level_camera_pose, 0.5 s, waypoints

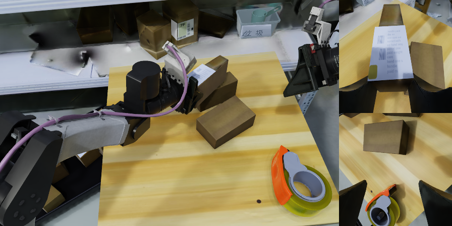R 278 532 451, -70 66 27, 68 49 55, 87. L 31 564 486, 70 25 66, 69 -2 -72, 44. Camera 794, -5 81 59, 100 6 0
R569633363430566527568549555087 L508641371570525566569498428044

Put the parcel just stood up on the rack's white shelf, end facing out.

L465639400545520587589499454000
